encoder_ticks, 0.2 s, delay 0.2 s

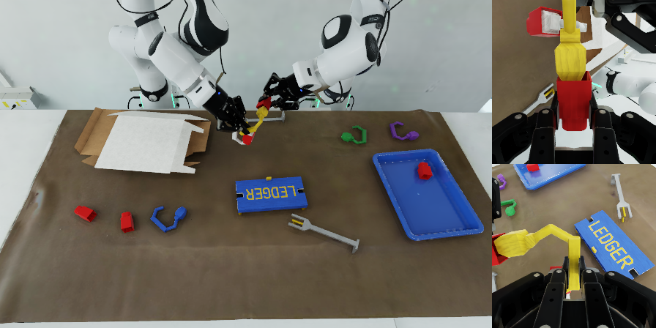R joints -18 -19 49 -135 73 138 -78, 441 -17 213, 20 68 -70, 91 -40 -13, 14. L joints -30 -19 -3 -135 -52 116 13, 347 46 237, -20 -68 -70, -23 -67 71, 31. Camera 1041 -46 876, -58 3 -82, 2 100 2
1840,1827,2611,515,2877,3623,1157,14,1706,1832,2011,515,1462,3370,2197,31

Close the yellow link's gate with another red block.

1840,1827,2611,515,2877,3623,1157,0,1708,1845,2017,534,1479,3353,2193,0
